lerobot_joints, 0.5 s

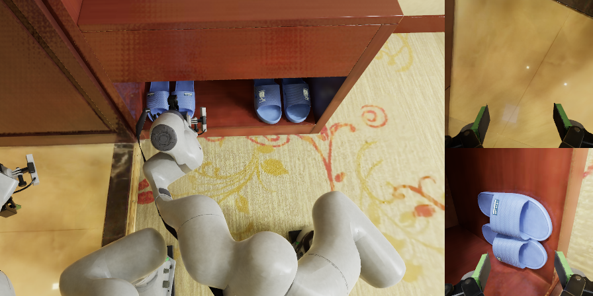R joints -62 -59 106 -118 49 156 117, 509 155 200, 66 -2 -75, -75 2 -66, 87. L joints 20 -44 30 -153 31 122 100, 228 625 309, 8 20 -98, -93 -33 -15, 87. Camera -31 43 1086, 40 -4 -92, -11 -99 0
{"right_j1.pos": -61.9, "right_j2.pos": -58.6, "right_j3.pos": 106.2, "right_j4.pos": -118.0, "right_j5.pos": 48.6, "right_j6.pos": 156.4, "right_j7.pos": 117.2, "right_grip.pos": 100, "left_j1.pos": 20.0, "left_j2.pos": -44.0, "left_j3.pos": 29.9, "left_j4.pos": -153.3, "left_j5.pos": 30.8, "left_j6.pos": 122.5, "left_j7.pos": 100.5, "left_grip.pos": 99}

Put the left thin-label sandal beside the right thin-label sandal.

{"right_j1.pos": -60.6, "right_j2.pos": -59.0, "right_j3.pos": 105.1, "right_j4.pos": -118.6, "right_j5.pos": 48.1, "right_j6.pos": 153.9, "right_j7.pos": 119.5, "right_grip.pos": 100, "left_j1.pos": 20.0, "left_j2.pos": -44.0, "left_j3.pos": 29.9, "left_j4.pos": -153.3, "left_j5.pos": 30.8, "left_j6.pos": 122.5, "left_j7.pos": 100.5, "left_grip.pos": 100}
